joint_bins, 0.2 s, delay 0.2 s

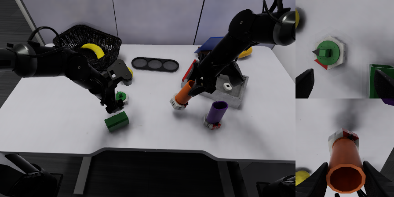R joints 25 97 -65 29 58 96, 283 -103 136, -1 39 -92, -100 0 1, 42. L joints -28 83 -40 0 27 35, 275 148 80, 37 -19 -91, -82 -53 -22, 75. Camera -93 16 536, 63 4 -77, 5 -100 -1

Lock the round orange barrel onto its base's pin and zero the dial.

136 137 115 109 136 131 0 128 125 130 119 143 131 193
